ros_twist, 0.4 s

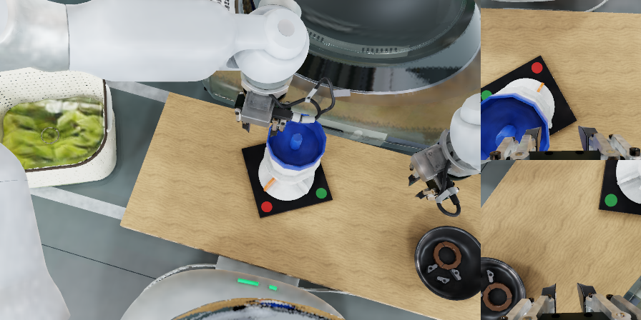R 427 -234 374, 0 0 -100, 78 62 0, 22. L 444 75 425, 0 0 -100, -2 100 0, 40. Camera 105 22 1264, 31 8 -95, 26 -97 0

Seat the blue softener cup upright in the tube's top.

right_twist: {linear: {x: 0.000, y: 0.000, z: 0.000}, angular: {x: 0.00, y: 0.00, z: 0.00}}
right_gripper: {position: 0.022}
left_twist: {linear: {x: -0.012, y: 0.031, z: 0.004}, angular: {x: 0.00, y: 0.00, z: 0.00}}
left_gripper: {position: 0.040}
